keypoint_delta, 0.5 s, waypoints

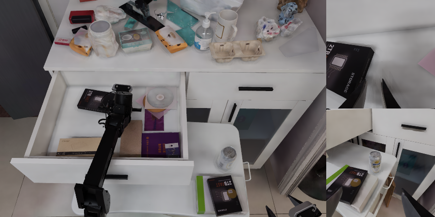R 383 867 240, -37 26 89, 92 0 38, 88. L -188 868 649, -24 59 77, 96 25 11, 23. Camera 1076, 0 81 59, 100 0 0

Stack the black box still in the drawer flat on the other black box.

R500500500500500500500500500 L440495497564505492573479537
